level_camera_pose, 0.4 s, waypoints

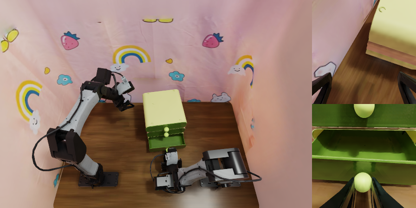R 47 918 262, -15 38 91, 99 -1 17, 24. L -161 750 498, 56 78 29, 46 -1 -89, 98. Camera 967, -2 85 52, 100 2 0
R512729316485538591599499517024 L460688374556578529546499411098

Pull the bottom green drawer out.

R511729315484538591598500518013 L460688374556578528546499411098
